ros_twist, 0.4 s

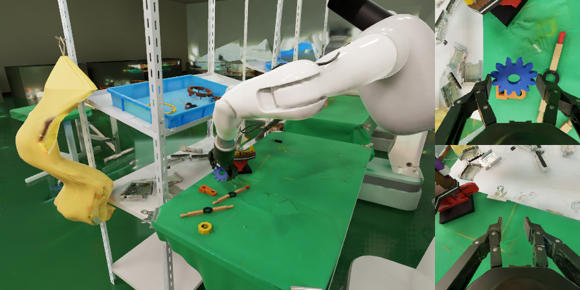R 465 -317 122, 61 46 -64, 39 -88 -26, 36. L 448 193 87, 35 -52 -78, -90 5 -43, 72. Camera 2 988 551, 47 -81 -35, -86 -51 0

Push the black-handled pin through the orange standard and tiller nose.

right_twist: {linear: {x: -0.035, y: -0.118, z: -0.029}, angular: {x: -0.14, y: 0.40, z: -0.24}}
right_gripper: {position: 0.037}
left_twist: {linear: {x: -0.019, y: -0.068, z: 0.025}, angular: {x: -0.43, y: 0.06, z: 0.24}}
left_gripper: {position: 0.060}
